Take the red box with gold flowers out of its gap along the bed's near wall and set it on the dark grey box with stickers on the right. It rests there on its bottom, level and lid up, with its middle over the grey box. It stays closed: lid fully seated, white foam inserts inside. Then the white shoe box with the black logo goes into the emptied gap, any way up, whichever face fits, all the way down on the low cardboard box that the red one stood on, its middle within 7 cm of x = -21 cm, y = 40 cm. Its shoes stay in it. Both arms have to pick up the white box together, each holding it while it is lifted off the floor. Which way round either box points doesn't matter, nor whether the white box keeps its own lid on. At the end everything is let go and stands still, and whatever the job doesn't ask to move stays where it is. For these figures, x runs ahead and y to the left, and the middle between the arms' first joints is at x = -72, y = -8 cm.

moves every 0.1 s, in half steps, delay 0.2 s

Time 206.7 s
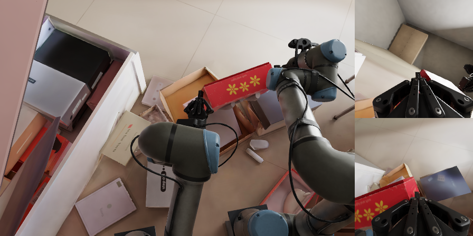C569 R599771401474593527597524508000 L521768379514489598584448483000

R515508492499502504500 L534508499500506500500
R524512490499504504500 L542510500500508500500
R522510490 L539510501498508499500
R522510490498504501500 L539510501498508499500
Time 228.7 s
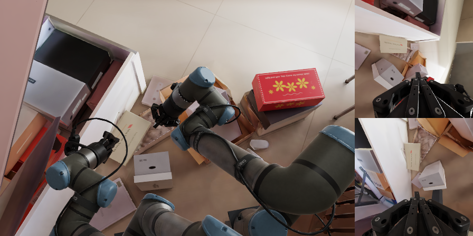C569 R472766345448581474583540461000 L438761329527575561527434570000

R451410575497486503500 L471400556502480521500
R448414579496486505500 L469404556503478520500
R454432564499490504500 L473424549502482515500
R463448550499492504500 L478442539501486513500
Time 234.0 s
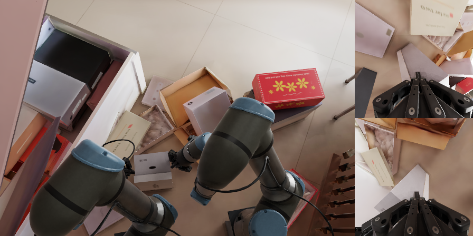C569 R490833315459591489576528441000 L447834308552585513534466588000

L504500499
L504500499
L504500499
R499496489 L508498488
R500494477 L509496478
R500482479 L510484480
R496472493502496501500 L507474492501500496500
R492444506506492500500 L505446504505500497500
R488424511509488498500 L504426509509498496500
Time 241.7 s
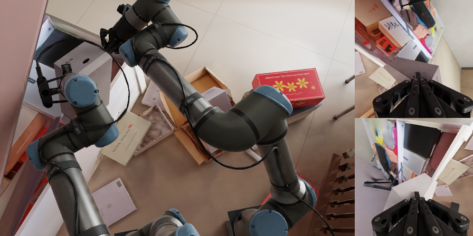C569 R424730397431567473571569487000 L403717361453575546483441579000

R474494505498498506500 L494504519501496498500
R466494511498498508500 L489504524500494500500
R466496509498498508500 L489504524502494501500
R466494511498500508500 L487504523502494501500
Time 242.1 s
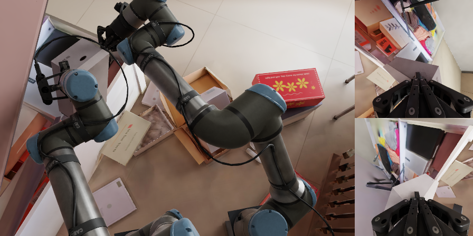C569 R421731400430565473570570487000 L401718363451575544480441578000

R466496509498500508500 L489504524502494501500
R467494507498498508500 L489502522500494500500
R475494501498498506500 L494502519
R475492499 L495502517502498501500
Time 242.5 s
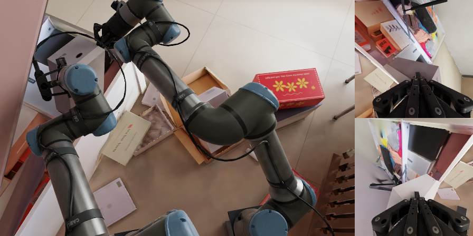C569 R416732403427562473567573486000 L397718366448574542476441577000

R475492499497500503500 L495504517502498501500
R472494502 L494502519
R475494499496498505500 L495502517501498498500
R478492498498498506500 L497502516501498498500
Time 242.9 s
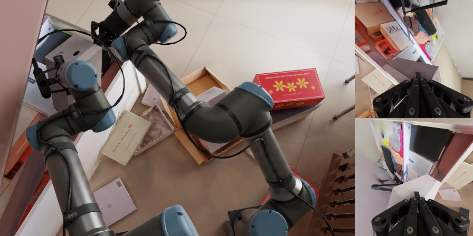C569 R413732405426562472566573485000 L395718368446574541475440576000

R478492496498498506500 L496502515
R480490496 L498502514502498501500
R480490496 L498502514
R481490494497498503500 L501502513
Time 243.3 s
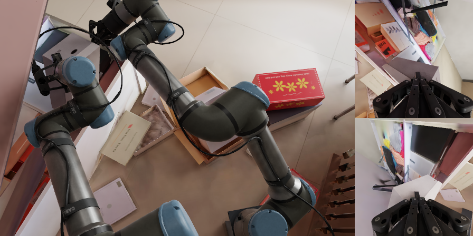C569 R411733407425560472565574484000 L393718370445574539473440576000

R483492495 L501504513
R483492493 L501502513501500498500
R484490491 L501502513
R484490491 L502502513
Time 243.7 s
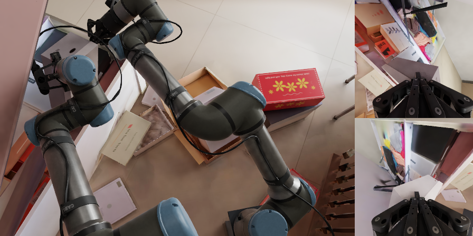C569 R409733408425559472565574484000 L392718371444573539473440575000

R486490492 L503504511500500500500
R486490492499498504500 L503502511
R486490492 L504502509
R486490492 L505502510
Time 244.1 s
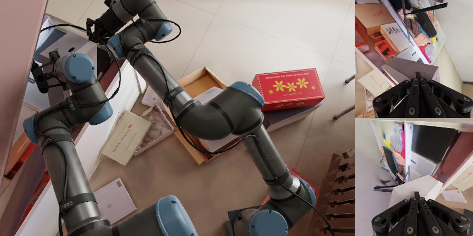C569 R408733409424559472565574483000 L391719371443573538472440575000

R486492492 L503504511502500499500
R486490490 L503502511
R486490490 L503502511
R486490490497498503500 L503502511
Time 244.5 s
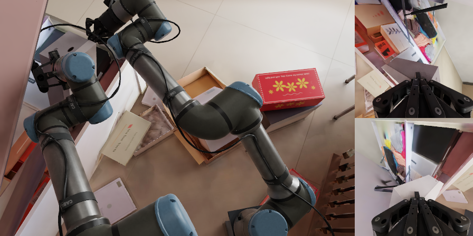C569 R407733409424559472564575483000 L390719372443573538472440575000

R486490492 L503502511
R484490489 L503502511501500498500
R486488490 L503502511
R489490488 L505502510
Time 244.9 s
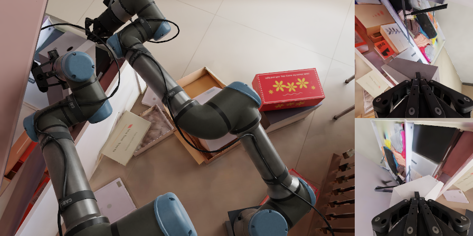C569 R406733410424558472564575482000 L390719372443573537471440574000

R489488488 L508502509
R491490489 L508502507
R491490489 L508502507
R491490487 L508502507
